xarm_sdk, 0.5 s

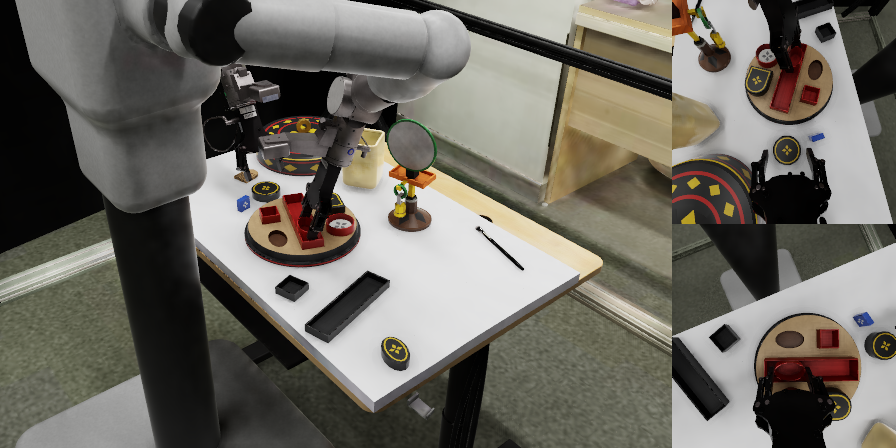R 285 -23 48, -31 13 -94, 39 92 -1, 56. L 321 185 58, -4 -53 -85, -100 7 0, 70. Camera -359 -932 783, 51 66 -55, 79 -61 0
right.set_servo_cartesian([284.8, -23.1, 47.6, -179.7, -19.7, 156.9])
right.set_gripper_position(673)
left.set_servo_cartesian([320.8, 185.3, 58.3, -179.9, -31.9, -94.3])
left.set_gripper_position(845)

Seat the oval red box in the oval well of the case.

right.set_servo_cartesian([281.7, -20.9, 69.9, -179.2, -19.8, 156.7])
right.set_gripper_position(175)
left.set_servo_cartesian([320.9, 185.3, 58.4, -180.1, -31.9, -94.2])
left.set_gripper_position(849)
